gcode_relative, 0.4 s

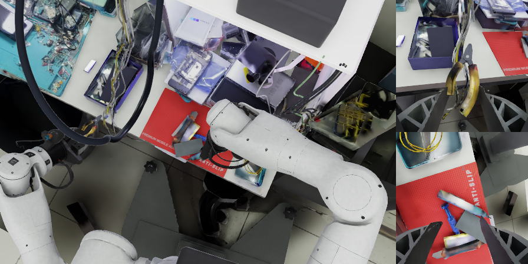R 374 68 116, -3 9 -100, -91 41 6, 53. L 298 458 92, 73 -29 -62, -29 -95 11, 39. Camera 129 41 1261, 23 8 -97, 31 -95 0

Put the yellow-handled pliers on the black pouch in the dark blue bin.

T1 G91 G1 X-3.0 Y-19.5 Z1.2 A-3.1 B-0.3 C-27.9 S51.5
T2 G91 G1 X84.9 Y36.1 Z-7.7 A-7.3 B4.5 C-0.7 S0.0
